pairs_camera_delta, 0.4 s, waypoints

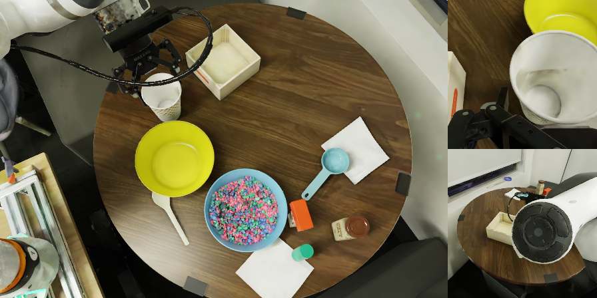R -138 -124 831, 41 78 48, -80 56 -21, 88. Camera 827, 0 -31 -95

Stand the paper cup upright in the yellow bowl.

position x=+0 y=+7 z=+0 rotation rx=+2.1 ry=+0.9 rz=-0.3
